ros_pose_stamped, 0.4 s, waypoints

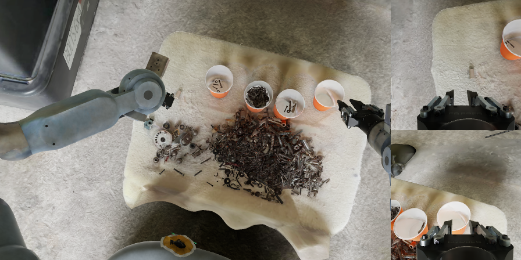R 617 -279 129, 60 34 -73, 38 -92 -12, 31. L 528 187 74, 30 1 -95, -14 -99 -5, 25. Camera 132 -10 1302, 26 7 -96, 25 -97 0
right_pose: {position: {x: 0.6175, y: -0.2790, z: 0.1292}, orientation: {x: -0.916, y: -0.159, z: -0.347, w: 0.123}}
right_gripper: {position: 0.0314}
left_pose: {position: {x: 0.5285, y: 0.1870, z: 0.0741}, orientation: {x: -0.986, y: 0.071, z: -0.150, w: 0.015}}
left_gripper: {position: 0.0253}

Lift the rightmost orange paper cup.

right_pose: {position: {x: 0.6422, y: -0.2779, z: 0.1194}, orientation: {x: -0.919, y: -0.160, z: -0.336, w: 0.127}}
right_gripper: {position: 0.0305}
left_pose: {position: {x: 0.5497, y: 0.1710, z: 0.0615}, orientation: {x: -0.989, y: 0.064, z: -0.127, w: 0.028}}
left_gripper: {position: 0.0236}
